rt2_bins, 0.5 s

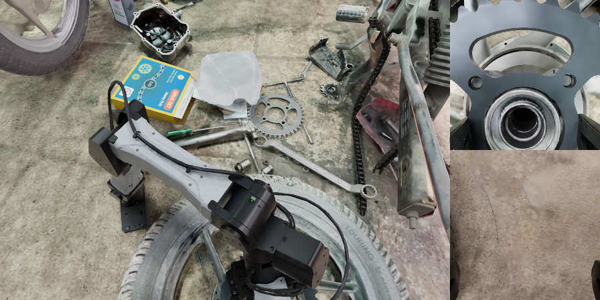R 273 -449 309, 49 -2 -87, -3 -100 1, 98. L 269 42 184, 5 -44 -90, -100 -2 -5, 79. Camera 184 6 779, 12 53 -84, 97 -24 -1

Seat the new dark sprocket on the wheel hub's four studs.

0 128 128 128 128 128 128 0 125 133 115 138 136 128 157
